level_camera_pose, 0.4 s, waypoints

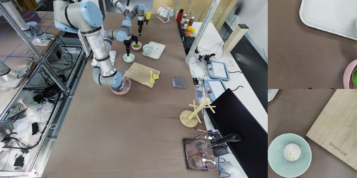R -57 828 1025, 0 100 -1, 11 -1 -99, 68. L 87 899 1488, -1 97 -24, -23 -24 -94, 30. Camera 1009, 1 82 57, 100 -1 0
R486707506500600499511499401068 L522725622499597476477476406030

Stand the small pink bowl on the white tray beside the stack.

R486707506500600500511500401068 L509728606493595469481468407030
